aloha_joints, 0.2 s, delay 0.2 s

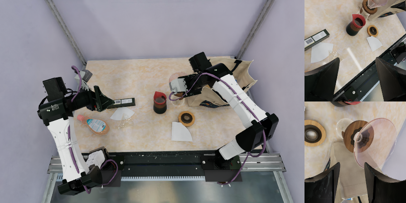R joints 27 87 92 -67 -13 -80, 320 -139 241, 30 41 -86, 87 25 42, 47. L joints 21 56 82 -75 57 17, 199 235 342, 63 -66 -42, -50 -75 43, 70. Camera -172 16 942, 51 4 -86, 0 -100 -4
[0.359, 0.986, 1.436, -1.313, 0.990, 0.295, 0.80, 0.477, 1.519, 1.609, -1.163, -0.219, -1.393, 0.54]

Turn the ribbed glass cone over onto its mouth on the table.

[0.258, 0.885, 1.430, -1.457, 1.059, 0.148, 0.80, 0.528, 1.544, 1.722, -1.264, -0.249, -1.249, 0.55]
